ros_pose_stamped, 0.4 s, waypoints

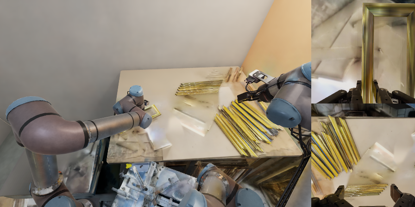R 379 -453 432, 49 0 -87, 0 100 0, 88. L 530 85 71, 0 0 -100, 89 47 0, 24. Camera -64 -16 940, 66 -1 -75, -3 -100 -2
right_pose: {position: {x: 0.3788, y: -0.4528, z: 0.4323}, orientation: {x: 0.000, y: 0.968, z: 0.000, w: 0.252}}
right_gripper: {position: 0.0876}
left_pose: {position: {x: 0.5296, y: 0.0853, z: 0.0708}, orientation: {x: -0.517, y: -0.856, z: 0.000, w: 0.002}}
left_gripper: {position: 0.0242}

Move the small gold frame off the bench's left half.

left_pose: {position: {x: 0.5499, y: 0.2256, z: 0.0690}, orientation: {x: -0.366, y: -0.931, z: 0.000, w: 0.000}}
left_gripper: {position: 0.0001}
